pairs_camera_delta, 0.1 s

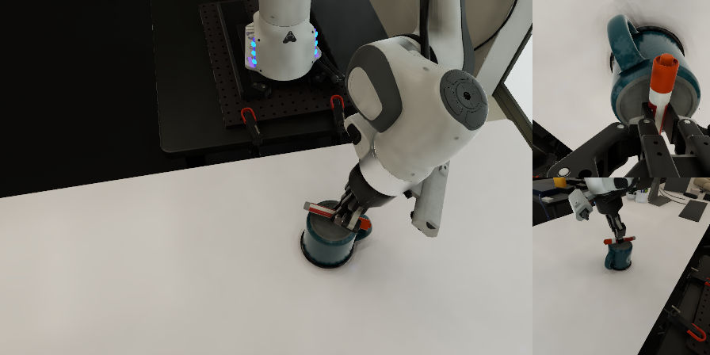R 126 64 803, -29 45 84, -35 77 -53, 16. Camera 816, 0 -57 -82

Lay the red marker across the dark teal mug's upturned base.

position x=+0 y=+8 z=+3 rotation rx=+0.3 ry=-0.2 rz=+0.2 grip=-16
